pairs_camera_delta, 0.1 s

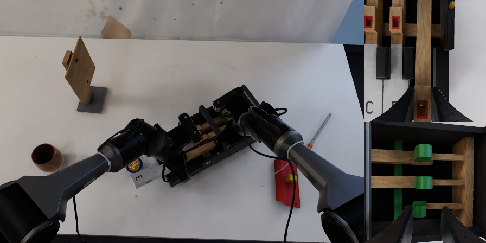R 157 12 835, -1 6 100, 86 -50 4, 27. L -7 95 798, 31 29 91, 48 77 -41, 16. Camera 875, 0 -46 -89

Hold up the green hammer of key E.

R: position x=-2 y=+7 z=+17 rotation rx=-0.4 ry=-0.2 rz=-0.2 grip=+1 | L: position x=+0 y=+0 z=+1 rotation rx=+0.2 ry=-0.1 rz=+0.0 grip=-16
